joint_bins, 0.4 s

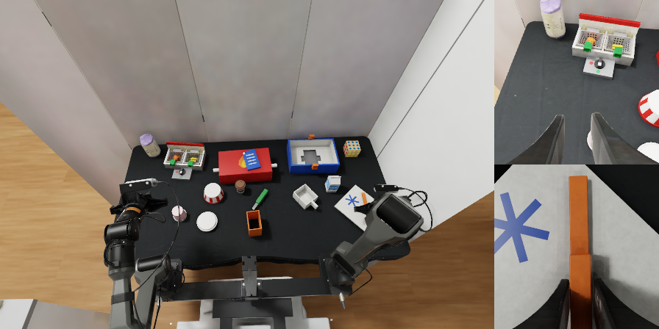R joints -52 91 -33 36 28 -78, 211 -475 57, 33 1 -94, -7 -100 -3, 14. L joints 9 31 -34 -2 46 3, 197 335 282, 77 11 -63, 13 -99 -1, 19. Camera -199 -4 1042, 55 1 -83, -3 -100 -3

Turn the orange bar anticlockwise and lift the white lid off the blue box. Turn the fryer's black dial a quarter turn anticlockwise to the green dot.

127 137 134 147 114 106 0 129 128 128 126 128 130 52
